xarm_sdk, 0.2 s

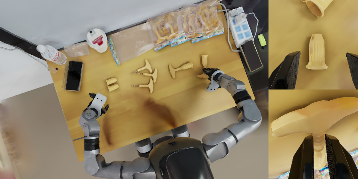R 284 -332 18, 53 8 -85, 29 92 27, 12. L 299 233 67, 30 -34 -89, -75 -67 1, 54. Camera 271 85 978, 4 -2 -100, -33 -94 1
right.set_servo_cartesian([284.5, -332.4, 18.2, 162.5, 27.6, 154.3])
right.set_gripper_position(124)
left.set_servo_cartesian([298.9, 232.6, 66.5, 179.4, -26.9, -48.0])
left.set_gripper_position(560)

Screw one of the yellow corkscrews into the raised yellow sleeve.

right.set_servo_cartesian([279.3, -343.0, 10.7, 164.6, 27.4, 154.7])
right.set_gripper_position(0)
left.set_servo_cartesian([300.8, 239.0, 67.0, 179.4, -25.2, -47.1])
left.set_gripper_position(563)
